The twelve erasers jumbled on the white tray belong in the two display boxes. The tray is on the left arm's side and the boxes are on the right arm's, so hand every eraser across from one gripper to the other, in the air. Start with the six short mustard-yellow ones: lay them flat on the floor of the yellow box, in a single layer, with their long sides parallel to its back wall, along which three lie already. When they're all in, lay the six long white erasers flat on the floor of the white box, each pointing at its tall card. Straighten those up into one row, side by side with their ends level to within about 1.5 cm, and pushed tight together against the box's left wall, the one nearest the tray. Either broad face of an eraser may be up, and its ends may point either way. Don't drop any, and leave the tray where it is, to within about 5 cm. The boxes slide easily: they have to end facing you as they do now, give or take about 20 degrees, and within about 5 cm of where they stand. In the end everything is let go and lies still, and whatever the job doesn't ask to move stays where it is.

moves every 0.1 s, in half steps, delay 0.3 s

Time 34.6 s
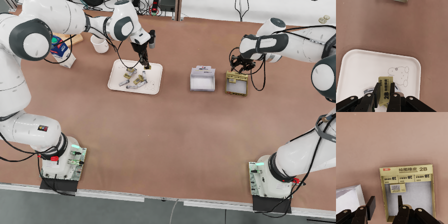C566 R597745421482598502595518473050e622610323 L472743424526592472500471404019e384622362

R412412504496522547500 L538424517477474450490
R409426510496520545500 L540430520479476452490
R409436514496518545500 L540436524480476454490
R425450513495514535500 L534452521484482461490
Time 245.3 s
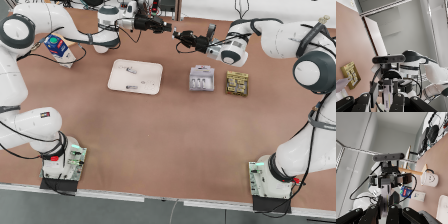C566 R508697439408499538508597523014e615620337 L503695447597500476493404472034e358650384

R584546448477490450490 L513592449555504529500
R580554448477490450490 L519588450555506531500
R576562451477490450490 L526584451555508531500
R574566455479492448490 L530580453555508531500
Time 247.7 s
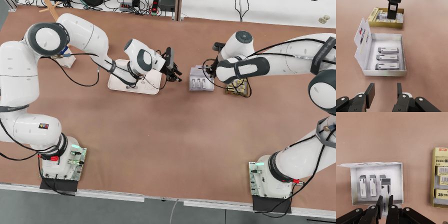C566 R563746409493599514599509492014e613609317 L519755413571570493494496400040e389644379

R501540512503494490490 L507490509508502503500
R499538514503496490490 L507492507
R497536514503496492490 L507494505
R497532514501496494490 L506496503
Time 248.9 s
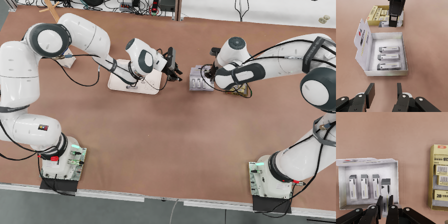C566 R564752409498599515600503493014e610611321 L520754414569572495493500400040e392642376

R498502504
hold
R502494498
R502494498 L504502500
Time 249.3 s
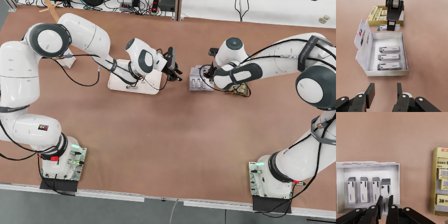C566 R563755411499599515600502494014e609612323 L520754414569572495493500400040e392642377

R502496496
R502496496 L504502500
R502496496 L504502498
R502496496 L504502498
R502496496
R502496496
R502496496
R502496496
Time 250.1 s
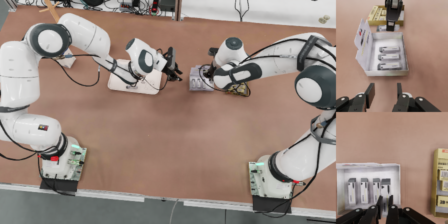C566 R563755411499599515600502494014e609612323 L520754414570572495493500400040e392642377

R502496496
R504496496
R504498496
R503498494
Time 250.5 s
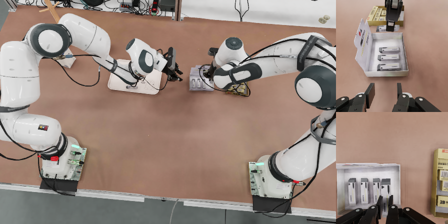C566 R563754411499599516600502494014e609612323 L520754414570571495493500400040e392642377

R503500494
R504500496
hold
hold
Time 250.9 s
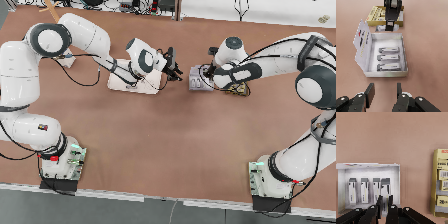C566 R563754411499599516600502494014e609612323 L520754414570571495493500400040e392642377

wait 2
R498520502496502500490 L510522499
R496540502494504501490 L524542500
R496552504494504501490 L536562499
R495560507494504503490 L542572502
R493560509496504502490 L543572504
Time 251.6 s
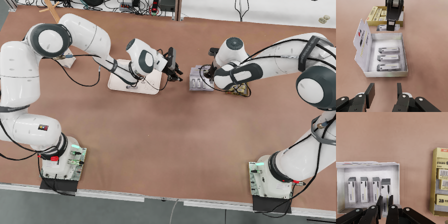C566 R563754410499599515600502494014e609612323 L521755414570571494493499400040e393644378

R489550513496504504490 L535556509
R491542515 L533540511506496501500
R494536517 L531526511506496501500
R494532517 L529518511506496501500
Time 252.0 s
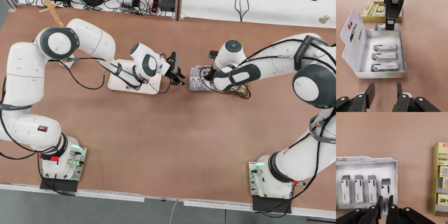C566 R564760409500599513600501494014e608614325 L525764412570571492492497400040e396651380

R492528517 L523514510506498503500
R489524515 L515512509506498503500
R487522513 L509510507506498503500
R485526513 L505508508504498504500
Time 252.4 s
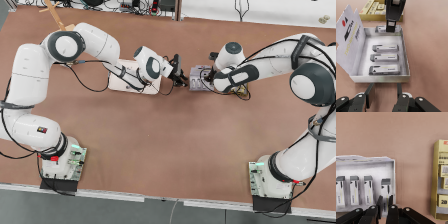C566 R565762409500599513600501493014e607615327 L529766412571570493493497400040e399655380

R485532513 L503508508504498504500
R485538513 L503508508504498504500
R485542513 L504506504
R485542513 L504502502
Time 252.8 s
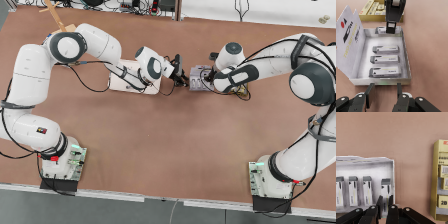C566 R566762409500599513600501493014e607615327 L530767413571570493493498400040e400655380

R487536513
R487530515
R487526515 L496498502
R486522517 L494498503
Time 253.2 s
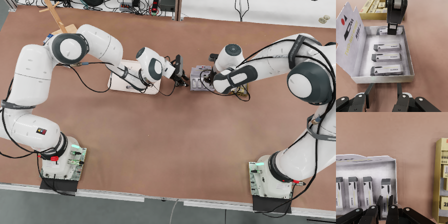C566 R565765409499599513600502493014e607616329 L531768413570571495493500400040e402656379

R486522517 L496498500
R486522517 L496498498
R487520515 L498496498
R489516513 L498496498
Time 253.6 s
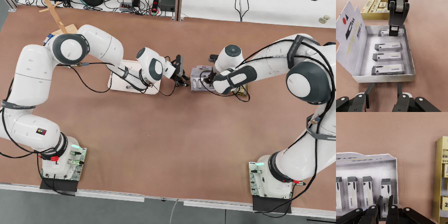C566 R565766409499599513600502493014e606617330 L531768414570571496494500400040e402656379

R493510509 L498496498
R496502504 L498496498
R500496500 L498496498
R502496496 L498496498
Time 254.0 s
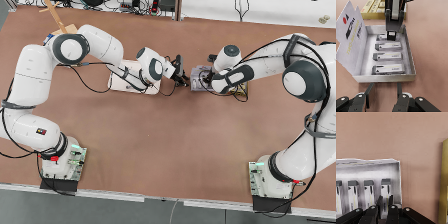C566 R564769411498599512600503492014e605619332 L531768414570571496494500400040e402656379

R504496496 L498496498
R504496496 L498496498
R504496496 L498498498
R504496496 L496498496
R501496494 L496500496
R501496494 L496500496
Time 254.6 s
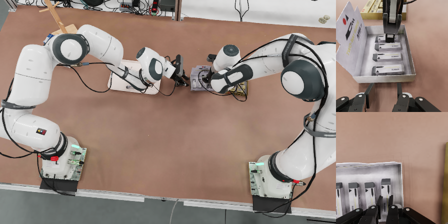C566 R564769411498599513600503492014e605619333 L531768414570571496494500400040e402656379

R501496494 L496500496
R489496495 L500500496
R476494496 L506500495
R464494499 L505500493
R454494502 L504500496
R448496505 L504500496
R446500505 L504500496
R460504506 L504500496
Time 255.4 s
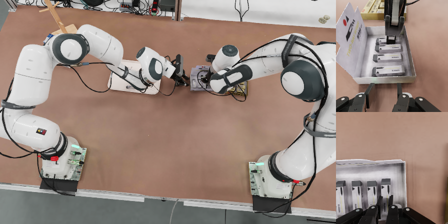C566 R560768411497599513600504494014e604619332 L531768414570571495494500400040e402656379

R474508506500504496490 L504500496
R487512507500504496514 L504500498
R493514509500504496509 L504500498
R495514511500504496509
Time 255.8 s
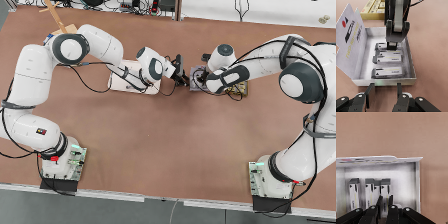C566 R554767410496599513600504494014e603620331 L531768414570571495494500400040e402656379

R497514510500504496500
R497512508
R497510506
R496508504
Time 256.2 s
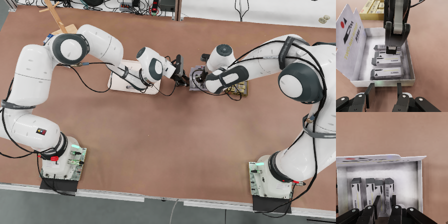C566 R554767411497599513600504493022e602620331 L531768413570571495493499400040e402656379

R498506502
R500506502
R500506500
R500506500494500505500
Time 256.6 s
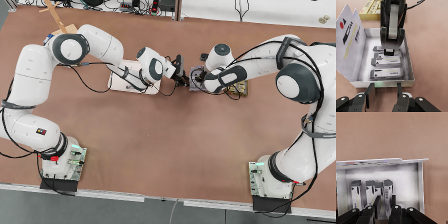C566 R554767411498599513600503492022e601621332 L531768413570571495493499400040e402655379

R502504500487498511500
R502502502486496527500
R502498502486496541500
R504496504491496551500
